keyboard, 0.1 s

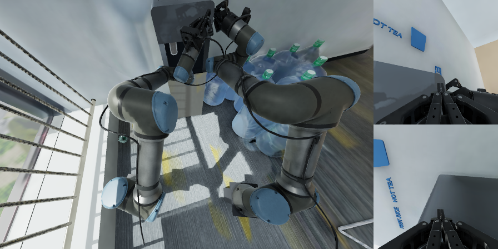R 127 204 788, -55 -18 82, -2 98 21, 0. L 93 191 692, 45 -55 70, 84 -1 -54, 0. Camera 1061, -3 87 48, 100 4 0

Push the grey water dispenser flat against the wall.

R> d3 w4 L> d4 w4 q1
